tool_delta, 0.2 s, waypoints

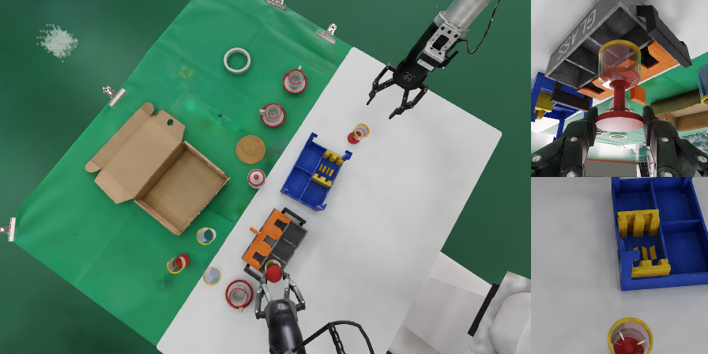R 333 726 311, -28 87 -41, -82 0 57, 68. L 25 731 -144, -12 76 64, -98 1 -19, 41. Camera 886, 0 99 15, 100 0 0

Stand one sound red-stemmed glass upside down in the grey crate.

R500500500500500500501 L505499506500500499486
